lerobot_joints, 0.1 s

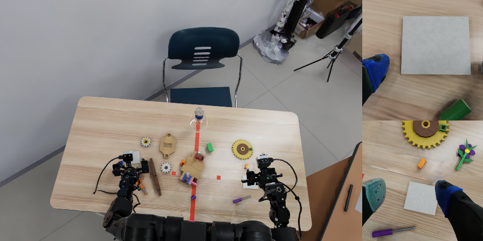R joints -12 43 4 101 42 9 -47, 302 -249 150, 62 16 -77, 24 -97 0, 49. L joints -10 -31 25 50 -47 6 5, 331 310 11, 70 15 -70, 21 -98 0, 93. Camera -28 50 1249, 44 3 -90, 9 -100 1
{"right_j1.pos": -12.3, "right_j2.pos": 43.1, "right_j3.pos": 3.7, "right_j4.pos": 100.7, "right_j5.pos": 41.6, "right_j6.pos": 9.0, "right_j7.pos": -46.5, "right_grip.pos": 52, "left_j1.pos": -9.9, "left_j2.pos": -31.5, "left_j3.pos": 25.5, "left_j4.pos": 50.0, "left_j5.pos": -47.0, "left_j6.pos": 5.7, "left_j7.pos": 5.3, "left_grip.pos": 99}

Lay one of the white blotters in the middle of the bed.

{"right_j1.pos": -12.3, "right_j2.pos": 43.1, "right_j3.pos": 3.7, "right_j4.pos": 100.7, "right_j5.pos": 41.6, "right_j6.pos": 9.0, "right_j7.pos": -46.5, "right_grip.pos": 53, "left_j1.pos": -10.2, "left_j2.pos": -31.2, "left_j3.pos": 25.5, "left_j4.pos": 49.3, "left_j5.pos": -47.2, "left_j6.pos": 5.3, "left_j7.pos": 5.6, "left_grip.pos": 55}
